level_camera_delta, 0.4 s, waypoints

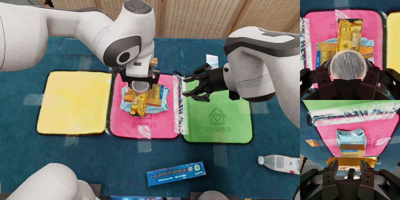R 140 701 306, -71 70 10, -14 0 -99, 44. L -31 725 320, -1 98 -21, -100 0 7, 59. Camera 869, 1 94 34, 100 -1 0

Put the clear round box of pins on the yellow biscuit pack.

R500500500 L502501501500500500486
